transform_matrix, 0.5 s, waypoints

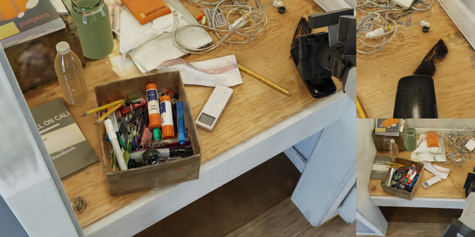R 589 -302 64, 78 -19 -60, -22 -98 3, 60. Camera 72 322 940, 50 -25 -83, -45 -89 0
matrix: 0.591 -0.219 0.776 0.589 -0.109 -0.975 -0.191 -0.302 0.799 0.028 -0.601 0.064; gripper: 0.060

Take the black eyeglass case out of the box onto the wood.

matrix: 0.593 -0.202 0.779 0.586 -0.114 -0.979 -0.167 -0.300 0.797 0.010 -0.604 0.059; gripper: 0.019
